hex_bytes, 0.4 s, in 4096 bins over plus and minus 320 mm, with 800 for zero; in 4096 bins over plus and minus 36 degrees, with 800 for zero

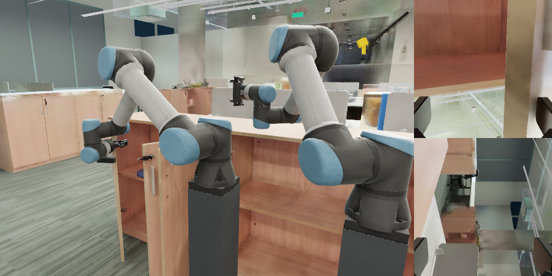R 126 75 1429, -48 0 88, 0 -100 0, 85. L -488 347 1453, 15 0 99, -99 0 15, 85. Camera 678, 0 22 97, 100 0 0

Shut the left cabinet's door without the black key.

8008008008008008000098007818477F0800800002
